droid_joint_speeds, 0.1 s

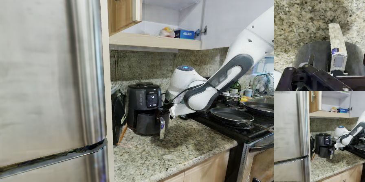R joints -11 -4 33 -140 -25 159 44, 529 203 155, 41 -2 -91, 4 100 -1, 87. Camera -61 617 487, 91 -36 -22, -37 -93 0

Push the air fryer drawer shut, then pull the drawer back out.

[-0.03, 0.17, -0.02, 0.07, -0.33, 0.05, 0.24, 0.00]
